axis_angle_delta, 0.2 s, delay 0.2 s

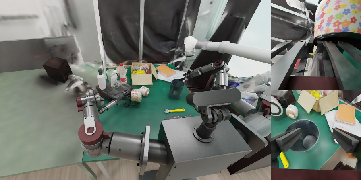R 686 -296 208, 49 51 -71, 72 -69 0, 81. L 637 205 146, 64 -76 -6, -26 -14 -95, 7. Camera -253 277 1004, 72 -9 -69, -13 -99 -1

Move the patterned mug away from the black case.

right position: -0.1 0.2 -0.1; rotation: 0.13 0.56 0.82 0.2; gripper: 8.2
left position: 0.0 0.0 2.0; rotation: -0.83 -0.20 0.53 1.1; gripper: 0.0
